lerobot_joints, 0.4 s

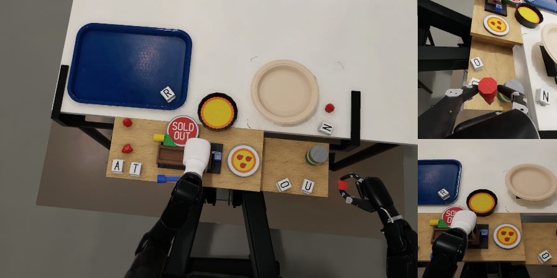R joints 1 -51 -8 -12 -1 0 29, 371 -328 119, 18 71 -68, 96 2 27, 25, tips 0 101 182, 1 141 180, -8 100 123, -30 101 120, -51 110 120. L joints -25 1 -17 -18 93 4 -69, 425 85 38, 3 -26 -97, 100 -3 4, 12, tips 12 111 183, 11 142 183, 14 106 127, 37 110 123, 59 116 121. Camera 226 54 1233, 22 2 -98, 9 -100 0
{"right_j1.pos": 1.0, "right_j2.pos": -50.7, "right_j3.pos": -8.1, "right_j4.pos": -11.6, "right_j5.pos": -1.4, "right_j6.pos": -0.1, "right_j7.pos": 29.3, "right_grip.pos": 35, "right_thumb_x.pos": -0.2, "right_thumb_y.pos": 100.9, "right_thumb_z.pos": 181.9, "right_index_x.pos": 1.0, "right_index_y.pos": 141.0, "right_index_z.pos": 179.8, "right_middle_x.pos": -7.9, "right_middle_y.pos": 100.3, "right_middle_z.pos": 123.4, "right_ring_x.pos": -29.8, "right_ring_y.pos": 100.9, "right_ring_z.pos": 120.0, "right_little_x.pos": -51.3, "right_little_y.pos": 110.0, "right_little_z.pos": 120.0, "left_j1.pos": -24.6, "left_j2.pos": 1.4, "left_j3.pos": -17.3, "left_j4.pos": -18.2, "left_j5.pos": 92.5, "left_j6.pos": 3.8, "left_j7.pos": -68.8, "left_grip.pos": 17, "left_thumb_x.pos": 11.8, "left_thumb_y.pos": 111.5, "left_thumb_z.pos": 182.7, "left_index_x.pos": 11.2, "left_index_y.pos": 141.9, "left_index_z.pos": 182.9, "left_middle_x.pos": 14.4, "left_middle_y.pos": 105.7, "left_middle_z.pos": 127.1, "left_ring_x.pos": 36.8, "left_ring_y.pos": 110.2, "left_ring_z.pos": 123.1, "left_little_x.pos": 58.9, "left_little_y.pos": 116.0, "left_little_z.pos": 120.7}

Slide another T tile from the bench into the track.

{"right_j1.pos": 1.0, "right_j2.pos": -50.7, "right_j3.pos": -8.1, "right_j4.pos": -11.6, "right_j5.pos": -1.4, "right_j6.pos": -0.1, "right_j7.pos": 29.3, "right_grip.pos": 13, "right_thumb_x.pos": -0.2, "right_thumb_y.pos": 100.3, "right_thumb_z.pos": 182.2, "right_index_x.pos": 1.0, "right_index_y.pos": 140.7, "right_index_z.pos": 179.8, "right_middle_x.pos": -7.9, "right_middle_y.pos": 100.3, "right_middle_z.pos": 123.4, "right_ring_x.pos": -29.7, "right_ring_y.pos": 100.9, "right_ring_z.pos": 120.0, "right_little_x.pos": -51.3, "right_little_y.pos": 110.0, "right_little_z.pos": 120.0, "left_j1.pos": -23.5, "left_j2.pos": 3.9, "left_j3.pos": -15.8, "left_j4.pos": -18.8, "left_j5.pos": 89.9, "left_j6.pos": 2.8, "left_j7.pos": -67.7, "left_grip.pos": 18, "left_thumb_x.pos": 11.8, "left_thumb_y.pos": 111.5, "left_thumb_z.pos": 182.8, "left_index_x.pos": 11.2, "left_index_y.pos": 141.9, "left_index_z.pos": 182.9, "left_middle_x.pos": 14.4, "left_middle_y.pos": 105.7, "left_middle_z.pos": 127.1, "left_ring_x.pos": 36.8, "left_ring_y.pos": 110.2, "left_ring_z.pos": 123.0, "left_little_x.pos": 58.9, "left_little_y.pos": 116.0, "left_little_z.pos": 120.7}
